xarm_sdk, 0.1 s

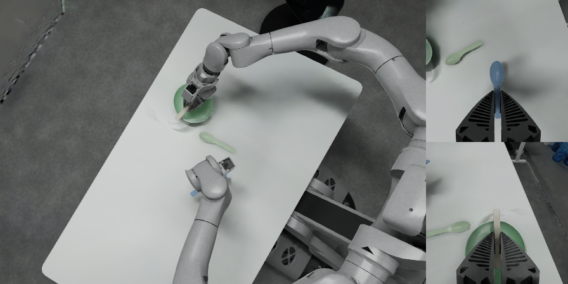R 622 -54 87, 16 39 -90, 98 -14 12, 13. L 406 150 98, 0 0 -100, -91 41 0, 13. Camera 328 227 1366, 11 -17 -98, -84 -54 0
right.set_servo_cartesian([622.5, -54.2, 86.5, 172.7, -24.2, 84.7])
right.set_gripper_position(90)
left.set_servo_cartesian([405.8, 149.5, 98.4, -180.0, 0.2, -114.2])
left.set_gripper_position(89)

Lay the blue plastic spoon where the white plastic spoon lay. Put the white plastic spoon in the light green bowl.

right.set_servo_cartesian([619.7, -53.4, 67.0, 173.1, -24.4, 84.2])
right.set_gripper_position(0)
left.set_servo_cartesian([404.1, 149.0, 97.8, -180.0, 0.1, -114.2])
left.set_gripper_position(44)
